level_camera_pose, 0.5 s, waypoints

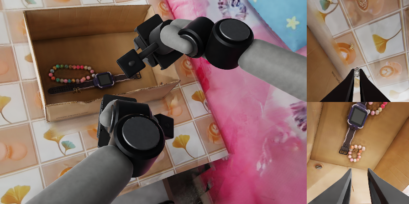R 143 505 339, -17 96 23, -70 -28 66, 25. L 86 543 148, 1 100 0, -3 0 -100, 8. Camera 629, 30 88 38, 95 -32 0
R536626335483596523430472566025 L521636287501600500497500400008

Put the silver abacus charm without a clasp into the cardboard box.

R551617316486599506405485527026 L499620291501600500499500400005
